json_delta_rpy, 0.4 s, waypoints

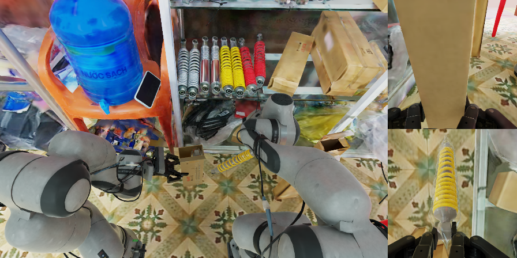R 354 -332 260, 0 0 -100, 100 -6 0, 23. L 306 0 173, 12 -90 -41, -99 -13 -1, 53. Camera -119 -43 1143, 56 0 -83, -1 -100 -1

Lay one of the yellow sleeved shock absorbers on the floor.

{"right": {"position": {"x": -2.1, "y": -41.4, "z": -52.3}, "rotation": {"roll": 0.0, "pitch": -0.1, "yaw": 0.4}, "grip": 0.00}, "left": {"position": {"x": -0.5, "y": -2.3, "z": -7.5}, "rotation": {"roll": 0.6, "pitch": 0.2, "yaw": -0.5}, "grip": 0.14}}
